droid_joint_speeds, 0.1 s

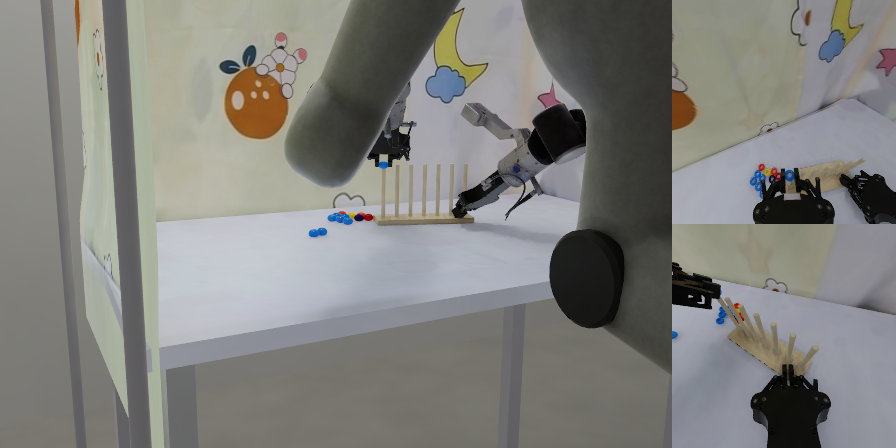R joints 5 15 -16 -95 18 41 -5, 531 -154 22, 78 19 -60, 24 -97 1, 3. L joints -38 9 43 -80 -43 49 19, 591 -25 120, 71 -36 -61, -46 -89 0, 16. Camera -563 626 271, 88 -42 -20, -43 -90 0

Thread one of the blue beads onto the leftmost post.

[0.00, 0.00, 0.00, 0.01, 0.00, -0.01, 0.00, 0.95, 0.05, 0.00, 0.10, 0.18, 0.09, -0.25, -0.10, 0.99]
